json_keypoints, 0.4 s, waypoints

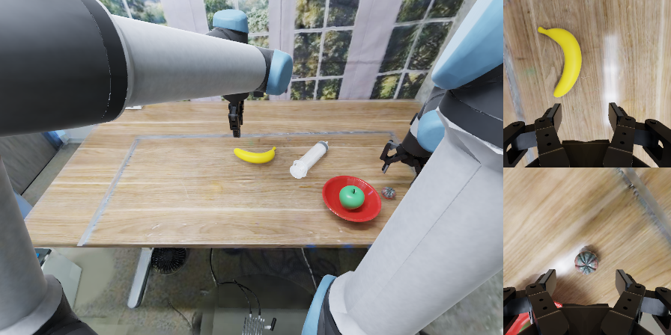R 475 -406 94, 0 0 -100, -64 -77 0, 68. L 602 66 177, 0 0 -100, -100 8 0, 54. Camera 7 12 628, 68 2 -73, 1 -100 -2
{"right": {"points": [475.2, -405.8, 213.6, 503.6, -372.1, 93.5, 446.6, -439.8, 93.7]}, "left": {"points": [601.8, 66.0, 296.9, 565.4, 69.2, 176.8, 639.1, 63.2, 177.1]}}

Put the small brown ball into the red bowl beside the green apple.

{"right": {"points": [471.0, -404.4, 142.5, 497.7, -372.5, 22.4, 444.0, -436.4, 22.6]}, "left": {"points": [601.8, 65.9, 297.1, 565.5, 69.2, 176.9, 639.3, 63.1, 177.2]}}
